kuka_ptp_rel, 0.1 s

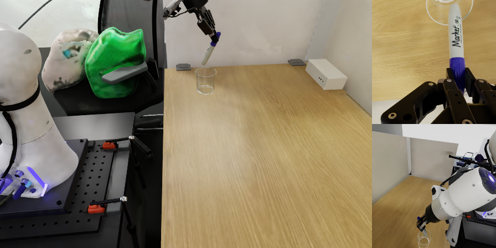R joints 53 14 -9 -119 -44 141 93, 506 386 219, 50 -16 -85, 30 95 0, 20. Camera 336 -451 523, 6 77 -64, 100 -8 -2

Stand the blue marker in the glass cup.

PTP_REL {A1 -0.15, A2 0.45, A3 0.09, A4 -0.25, A5 -0.52, A6 0.61, A7 0.69}
GRIP(0.0)
